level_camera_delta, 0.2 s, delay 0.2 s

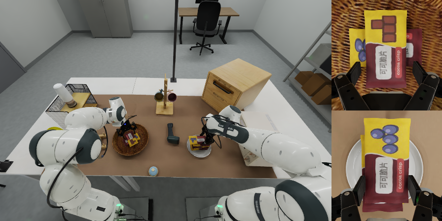R 258 872 473, -34 94 -2, -5 1 100, 66. L -298 941 542, 13 95 -28, -85 -4 -53, 87. Camera 964, -1 76 65, 100 1 0

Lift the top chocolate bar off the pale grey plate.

R500500500500500500460 L502501498500499499501
